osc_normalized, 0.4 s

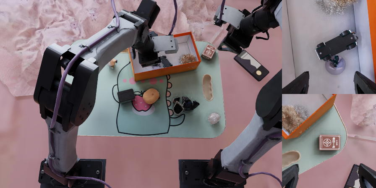R 427 -277 137, 21 28 -94, 88 -47 6, 73. L 396 -47 64, 8 -41 -91, -99 -10 -4, 54. Camera 48 4 714, 30 0 -95, 1 -100 0

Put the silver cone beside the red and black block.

[0.000, 0.000, 0.016, -0.003, -0.011, 0.000, -0.65, 0.003, -0.001, -0.082, -0.001, 0.004, -0.011, -0.22]
